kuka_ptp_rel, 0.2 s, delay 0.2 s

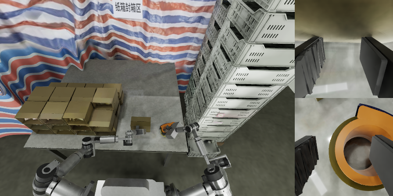R joints 125 -69 -91 -82 53 82 -29, 484 -225 79, 32 46 -83, 82 -57 1, 57. L joints 26 97 -22 -64 -31 66 -93, 488 -6 46, 45 -24 -86, -1 -96 27, 40. Camera -76 -65 1245, 62 1 -78, 3 -100 1

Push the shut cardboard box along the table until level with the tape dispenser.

R: PTP_REL {A1 -0.08, A2 -0.56, A3 -0.44, A4 1.05, A5 -0.37, A6 -1.13, A7 -0.56}
R: GRIP(57.5)
L: GRIP(39.3)
